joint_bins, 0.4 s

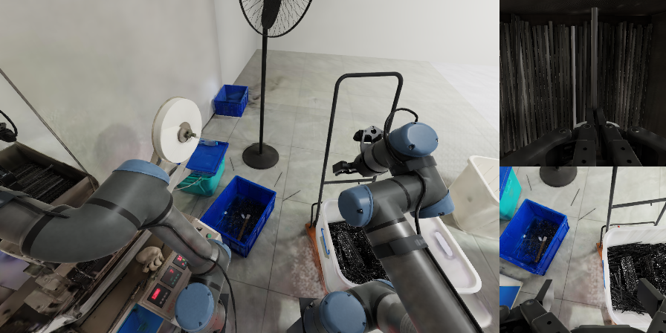R joints -72 -54 -112 -76 82 16, 376 -281 1113, 48 0 -88, -1 -100 -1, 88. L joints -11 -108 -48 -114 90 98, 239 780 1158, 0 -1 -100, -33 -94 1, 5. Camera -118 43 1648, 69 4 -72, 5 -100 -1

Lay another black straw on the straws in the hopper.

128 128 128 128 128 128 255 128 137 89 159 128 128 0
